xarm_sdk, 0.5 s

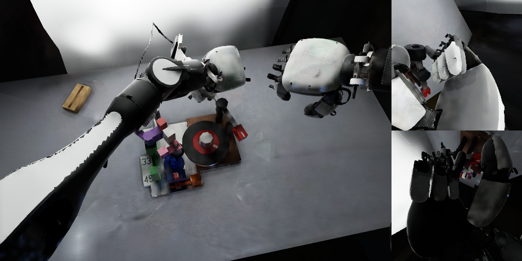R 463 -233 195, -24 25 -94, -72 -70 0, 34, tips 43 104 69, 46 44 74, 27 74 4, 40 74 -9, 51 73 -27. L 583 -78 107, -15 -5 -99, 31 -95 0, 27, tips 35 -99 70, 35 -45 71, 12 -75 5, 24 -77 -10, 38 -77 -26. Camera 224 18 640, 42 -7 -90, -16 -99 0
right.set_servo_cartesian([462.6, -232.8, 195.1, -179.7, 20.4, -45.7])
right.set_gripper_position(304)
right.move_thumb(43.0, 103.5, 69.2)
right.move_index(45.6, 44.0, 74.3)
right.move_middle(26.8, 74.3, 4.5)
right.move_ring(40.2, 74.3, -9.0)
right.move_little(51.4, 72.9, -27.0)
left.set_servo_cartesian([583.1, -77.6, 107.3, -179.8, 9.1, 18.3])
left.set_gripper_position(244)
left.move_thumb(35.1, -99.3, 69.6)
left.move_index(35.0, -45.5, 70.7)
left.move_middle(12.3, -74.6, 4.9)
left.move_ring(24.2, -76.5, -9.6)
left.move_little(38.1, -77.5, -25.8)

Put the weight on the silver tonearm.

right.set_servo_cartesian([462.7, -233.0, 195.0, -179.7, 20.3, -45.7])
right.set_gripper_position(353)
right.move_thumb(43.0, 102.9, 69.1)
right.move_index(45.6, 44.1, 74.3)
left.set_servo_cartesian([572.4, -79.4, 107.2, -179.6, 10.0, 17.8])
left.set_gripper_position(0)
left.move_thumb(35.1, -99.5, 69.6)
left.move_index(35.0, -45.6, 70.7)
